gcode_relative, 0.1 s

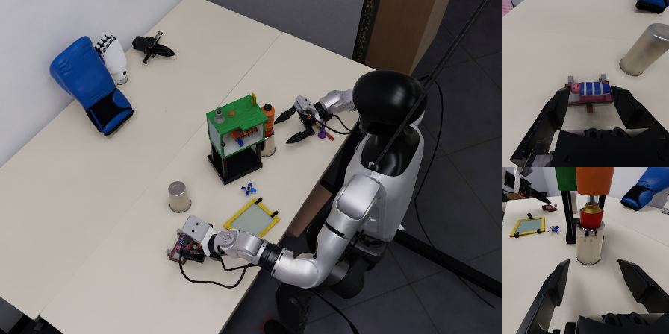R 307 -113 48, 54 79 -30, 83 -56 0, 75. L 345 326 47, 82 8 -57, 11 -99 3, 60. Camera -96 729 1237, 29 -48 -83, -85 -52 0

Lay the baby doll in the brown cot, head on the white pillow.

T1 G91 G1 X0.0 Y0.0 Z0.0 A0.0 B0.0 C0.0 S75.6
T2 G91 G1 X0.5 Y1.9 Z-0.3 A-0.2 B-0.2 C0.9 S19.4
